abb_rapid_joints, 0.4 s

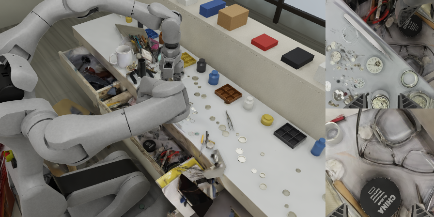R joints 29 -20 -123 -102 123 -42 -26, 429 31 -85, 12 18 -98, 83 -55 0, 72. L joints -49 8 137 -65 -42 -9 -70, 579 58 113, 2 1 -100, -70 72 -1, 35. Camera -51 -752 999, 42 58 -70, 81 -59 0
T_ROB_R: MoveAbsJ [29.2,-19.6,-123.2,-101.5,122.8,-41.9,-25.8], vmax, fine, tool0;
T_ROB_R: g_MoveTo 72.1;
T_ROB_L: MoveAbsJ [-48.9,8.3,137.1,-65.0,-42.0,-9.1,-69.5], vmax, fine, tool0;
T_ROB_L: g_MoveTo 34.9;

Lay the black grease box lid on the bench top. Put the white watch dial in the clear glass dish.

T_ROB_R: MoveAbsJ [28.4,-21.1,-122.0,-101.9,121.5,-43.3,-25.5], vmax, fine, tool0;
T_ROB_R: g_MoveTo 73.1;
T_ROB_L: MoveAbsJ [-44.1,4.9,136.9,-62.4,-41.0,-9.9,-67.0], vmax, fine, tool0;
T_ROB_L: g_MoveTo 34.4;
